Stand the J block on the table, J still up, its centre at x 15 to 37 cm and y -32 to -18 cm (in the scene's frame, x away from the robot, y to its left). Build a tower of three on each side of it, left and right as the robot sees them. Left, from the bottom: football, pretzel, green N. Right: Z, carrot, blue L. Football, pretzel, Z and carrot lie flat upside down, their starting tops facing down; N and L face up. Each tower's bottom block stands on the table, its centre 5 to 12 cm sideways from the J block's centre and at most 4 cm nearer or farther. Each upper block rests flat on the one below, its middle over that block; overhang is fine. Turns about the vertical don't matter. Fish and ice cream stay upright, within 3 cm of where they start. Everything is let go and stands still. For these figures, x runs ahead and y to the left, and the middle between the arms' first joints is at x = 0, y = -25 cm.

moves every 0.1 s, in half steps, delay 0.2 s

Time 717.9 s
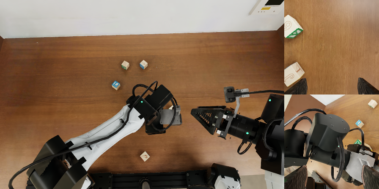C567 R540617288418539543554577533059 L522672287537593500505498400059

R476498518454508485500 L462480439503560485500
R475498517454506485500 L463482440503560485500
R472496516454506485500 L465486439503560485500
R472492516460504486500 L466490441503560485500
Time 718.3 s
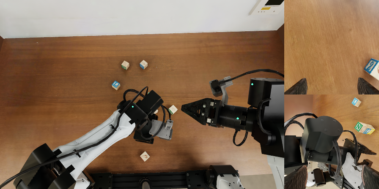C567 R534618289420554527558581511059 L514674277535593488477496403059

R483492514475504489500 L480486461502544483500
R485492513478504490500 L485488467502540483500
R483490510478502490500 L485490467502536483500
R481490511476500491500 L483492463501536486500
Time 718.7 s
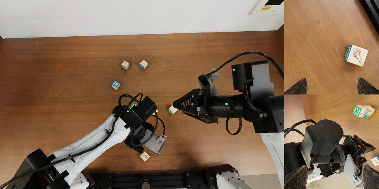C567 R529619290423563512562578491059 L507676268531592478451496413059

R487494510484502493500 L491488473501526486500
R490494510489502493500 L497490479501524486500
R491490508492500493500 L501492481499522487500
R489490509492500493500 L501494481499520487500
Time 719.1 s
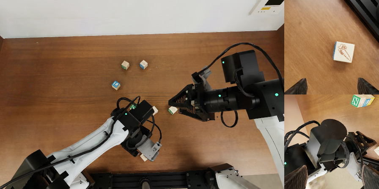C567 R526619290424565504564575483059 L504678265528592474440496420059

R489494509492500493500 L503494482497518488500
R491494508492500493500 L502496480496516489500
R491494508492500493500 L503498482497516488500
R491494508492500493500 L504502479496518489500
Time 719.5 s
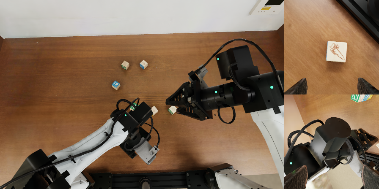C567 R524619290425566499565573478060 L503680263527592472434497425059

R492494507495500496500 L506496483497514490500
R497494506 L509492488497510490500
R499492505 L510490490497506490500
R499492505 L508490491495504491500
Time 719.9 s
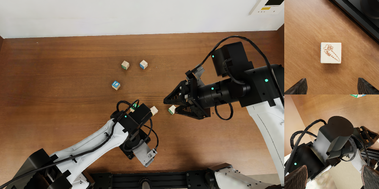C567 R523619291426567495565571473060 L502681261526592471429498430059

R499492505 L508490491495504491500
R500496504 L508490491495504491500
L509492492495502491500
L506494494497502495500
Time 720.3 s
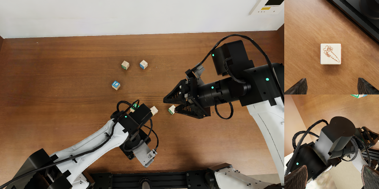C567 R523618291426567495565571474060 L502681261526592470428498430059

L502494496
L502496499
hold
hold
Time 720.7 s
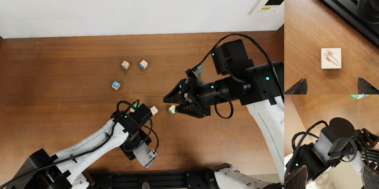C567 R523618291426568496566570474060 L503680260529591468427499431059

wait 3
L507512496
L514524492502502499500
L513540483
L509548479
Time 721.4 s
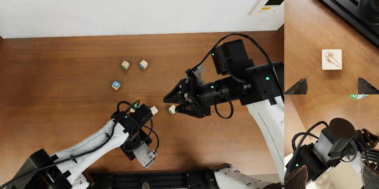C567 R523618291427568496566570474060 L504681260529590469427501432059

L503550477494496506500
L502544480494496506500
L498530485494494506500
L497526488494494506500
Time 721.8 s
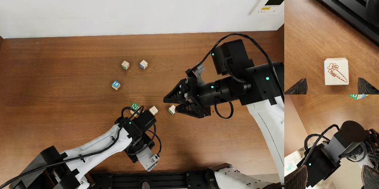C567 R523618291427568496566570474060 L507687258531590470425504434059

L498524489494496506500
L499528487494496506500
L499528487494496506500
L499528487494496506500
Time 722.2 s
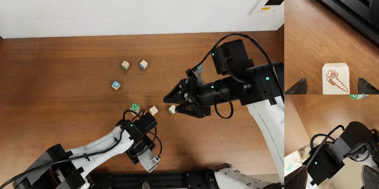C567 R523618291427568496566570474060 L508690257530590470426503433059

L499528487494496506500
L496522489496496505500
L495516491496496505500
L494512494496496505500
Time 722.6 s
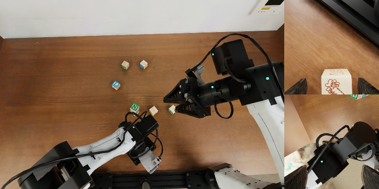C567 R523618291427568496566570474060 L509692256530590470426502433059

L495510496496498505500
L495510496
L495510496
L498508497
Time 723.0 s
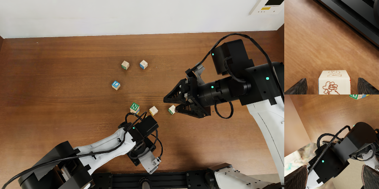C567 R523618291427568496566570474060 L508692256530590470426502433059

L498504497
hold
hold
hold
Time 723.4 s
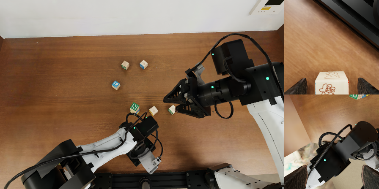C567 R523618291427568496566570474060 L508693255529591469426500432059

L500502500500500500461
L500502500500500500461
L500502500500500500482
L499502498500500500491
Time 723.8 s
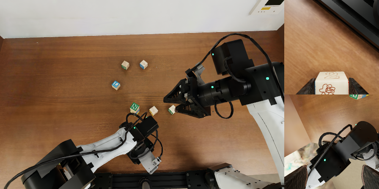C567 R523618291427568496566570474060 L508693255529591469427500432030

L499502498500500500491
L499502498500500500491
L503472501
L505442501
L511434507
L528420528509486479490
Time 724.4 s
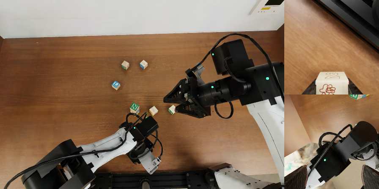C567 R523618291427568496566570474060 L507693254526590466427496432030

L526416533509472472490
L512412528504462467490
L498418524498456469490
L488428516492454470490
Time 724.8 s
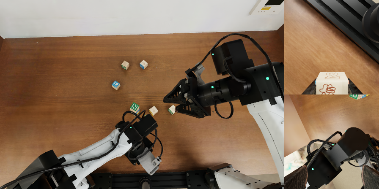C567 R523618291427568496566570474060 L508684255534589470431502428030

L487430514490454471490
L487430514489456469490
L488428519488456468490
L488430519487458466490
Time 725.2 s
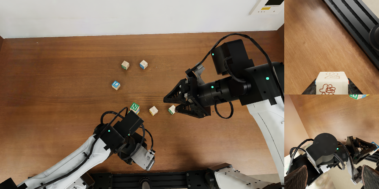C567 R523618291427568496566570474060 L506672258555581480453510412030

L487430517487460466490
L486430515486462464490
L486428515488462463490
L486430515487464461490
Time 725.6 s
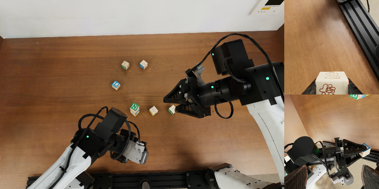C567 R523618291427568496566570474060 L504664261569571489473511404030

L486428515486464460490
L486430515484466461490
L485430513484466461490
L485430513483468459490
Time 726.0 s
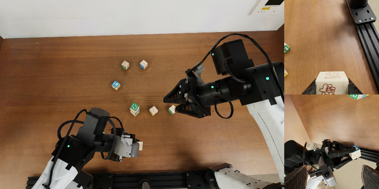C567 R523618291427568496566570474060 L501655264582557502495509401030

L483430514482468457490
L482430513480470458490
L481432511478472457490
L481432511478474457490
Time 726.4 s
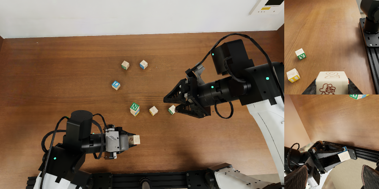C567 R523618291427568496566570474060 L499645268591539516515504401030

L480434509475474457490
L478436510472474456490
L477440513467474455490
L478442515464476454490
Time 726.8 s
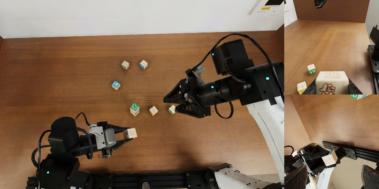C567 R523618291427568496566570474060 L496632272594515530531497405030

L478444517461476453490
R477478500493502511500 L475444521460476451490
R453456499484504525500 L473442529462474450490
R434440497479506535500 L471440538463472448490
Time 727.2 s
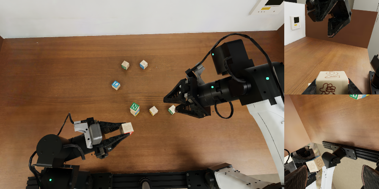C567 R523618291426567496566571474060 L494622274593497536535485408030

R427434494473508541500 L468436544466470446490
R425436486465508543500 L471434549468470445490
R426440480460508542500 L473432553470472444490
R444464470458508531500 L479444551476474451490
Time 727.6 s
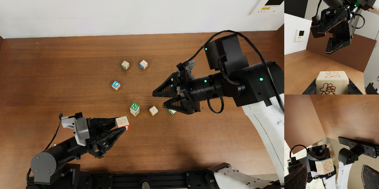C567 R512609293415553494552581472060 L492612276587480544537467413030

R466482464458508520500 L481454548482476462490
R480494470465506511500 L484462540490478471490
R486498476473506509500 L484466532493478476490
R489502481479504508500 L484464525498480480490
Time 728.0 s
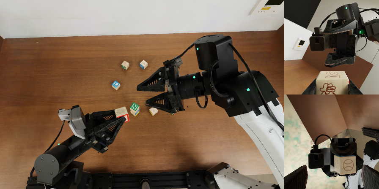C567 R501601291407535491536585461060 L492606282579469552532449420030

R490502483481504507500 L485462522501480481490
R490500483485504506500 L485462522502482483490
R490502483485504506500 L484462521502482483490
R496504486488504503500 L482466517504484486490
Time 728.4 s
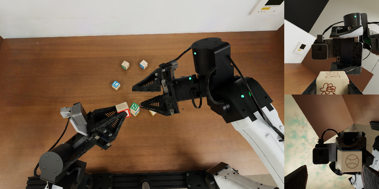C567 R498601291405530490531584456060 L492605284576466556531445423030

R503508489488504500500 L484466512506486490490
R505508493493504500500 L484470509505488493490
R505508493 L485470506505488493490
R505506493 L485470506505490493490
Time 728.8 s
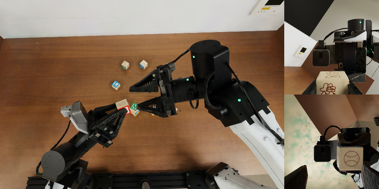C567 R497600290404528489529583452060 L492604285573464558531443424030

R505506493 L485470506506490494490
R503504494 L486472504506492494490
R501504497 L489474502505494497490
L493476500505496497490
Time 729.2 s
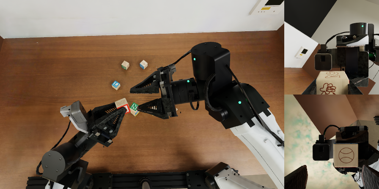C567 R497600289404527490529582451060 L491603286571463560532442425030

R501504502 L496482498
L499492498
L499498498
hold
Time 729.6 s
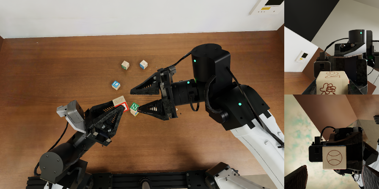C567 R497601288404527490529582450060 L491600286569460560533443425030

hold
hold
R487504505
R473510509503498501500
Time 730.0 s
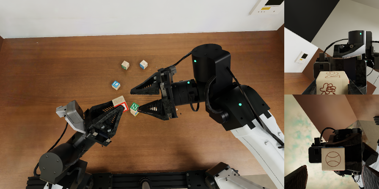C567 R498601288404528490529582450060 L490600286569460560533443425030

R464514502
R463520500495500496500
R467524503492502493500
R472522507492504493500
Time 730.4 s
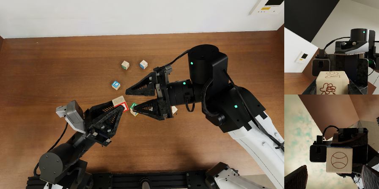C567 R494600287404526490527585455060 L490600286569460560533443425030

R480522509493504495500
R482520508493502495500
R481520507493502495500
R477518504494502497500
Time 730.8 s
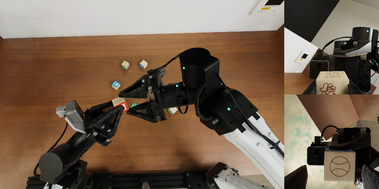C567 R490600286404526490528584454060 L490600286569460560533443425030

R477518504495502496500
R482520506493502495500
R487518510494502494500
R490518510495502496500
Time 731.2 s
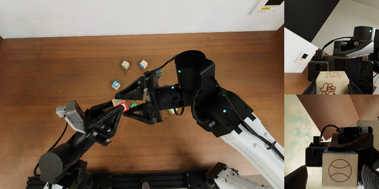C567 R488601285404526489528584454060 L490600286569460560533443425030

R492516509495502496500
R492516509495502496500
R493516508495500496500
R493514508
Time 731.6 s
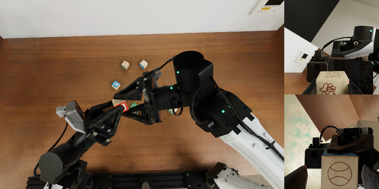C567 R487601285404527490528584453060 L490600286569460560533443425030

R496508505
hold
hold
hold
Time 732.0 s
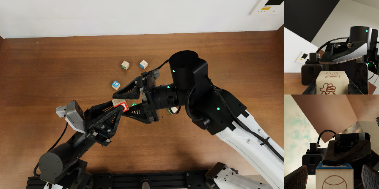C567 R487603286405528490530582452060 L490600286569460560533443425030

hold
R500496500
R500496500
R500496500
R500496500
R500496500
R500494500
R500496500501500502460
R500494500501500502460
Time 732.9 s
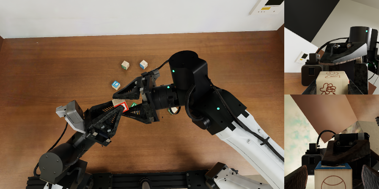C567 R487604286405528490530582451060 L490600286569460560533443425030

R500494500501500502481
R500496500501500502491
R500496500501500502491
R500496500501500502491
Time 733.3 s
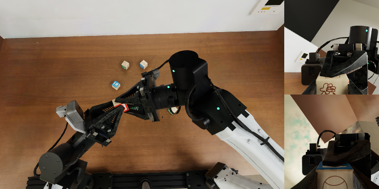C567 R487604286405528490530582451030 L490600286569460560533443425030

L500500500500500500531
L500500500500500500531
L500500500500500500518
hold
hold
